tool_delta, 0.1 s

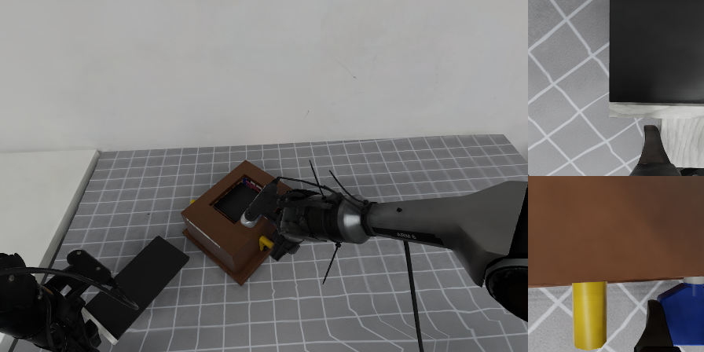R 43 543 323, 0 91 42, 62 -33 71, 39. L -301 506 116, -1 100 0, 82 0 -57, 34. Camera 597, -2 75 66, 100 3 0

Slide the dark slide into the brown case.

R500500500500500500461 L519507490500501511466
